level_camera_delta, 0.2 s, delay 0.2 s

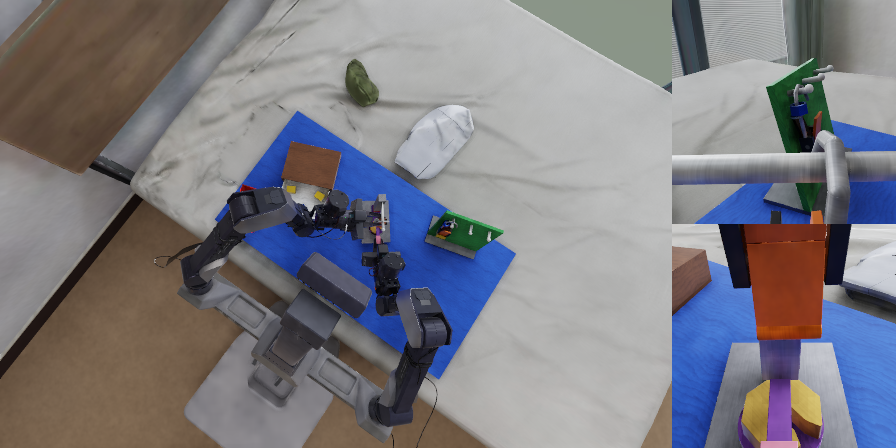R 130 1105 115, -2 63 78, 100 0 2, 14. L 125 1008 169, 93 36 2, 2 1 -100, 18. Camera 1204, -1 99 16, 100 1 0

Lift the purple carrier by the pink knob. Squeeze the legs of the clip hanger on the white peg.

R499485501502501500486 L500503499500500501482
